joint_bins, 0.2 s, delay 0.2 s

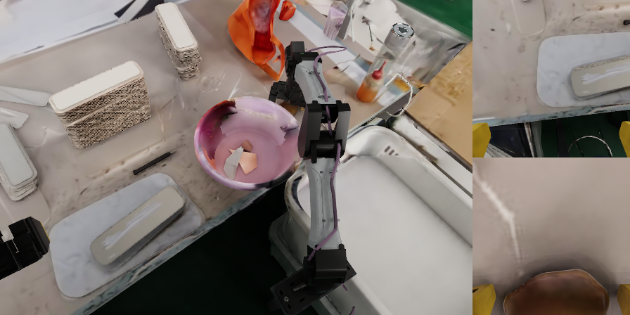R joints -27 154 142 -65 4 15, 500 -489 13, 17 -16 -97, -66 -75 1, 87. L joints 13 77 97 -83 6 10, 274 278 312, 47 0 -88, 3 -100 1, 94. Camera 9 22 811, 42 -27 -86, -48 -88 4

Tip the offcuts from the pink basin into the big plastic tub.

128 126 140 115 127 127 225 128 128 128 128 128 128 255
